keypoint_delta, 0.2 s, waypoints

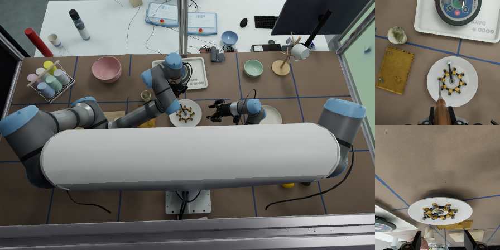R 144 1296 607, -74 65 18, -23 0 -97, 69. L -54 1147 638, -1 100 -1, 97 1 26, 25. Camera 1438, 1 93 37, 100 -1 0

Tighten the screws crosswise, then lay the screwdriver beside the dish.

R500500500501500504499500496 L500497501472499504531500497
